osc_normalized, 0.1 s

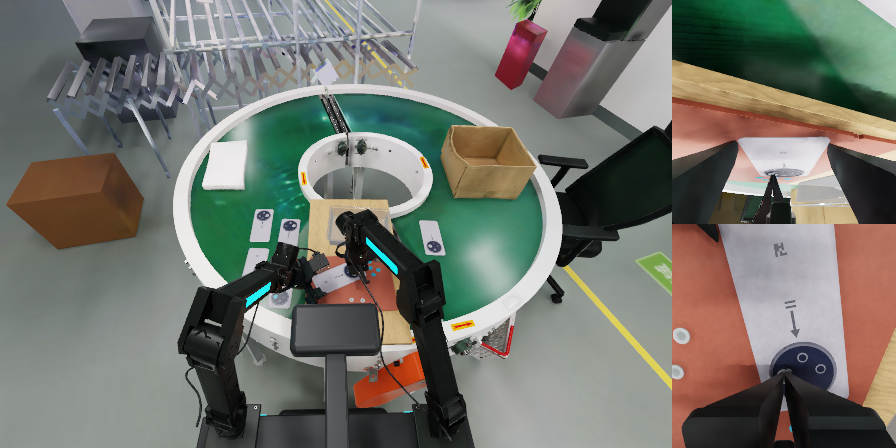R 405 -57 77, 0 0 -100, 97 26 0, 1. L 368 56 70, 29 -59 -76, 90 44 1, 74. Camera -104 27 922, 64 -2 -76, -1 -100 2

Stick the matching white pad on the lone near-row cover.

[-0.002, 0.002, 0.028, -0.008, -0.001, 0.038, 0.01, -0.002, -0.003, -0.003, 0.002, 0.004, -0.002, -1.00]
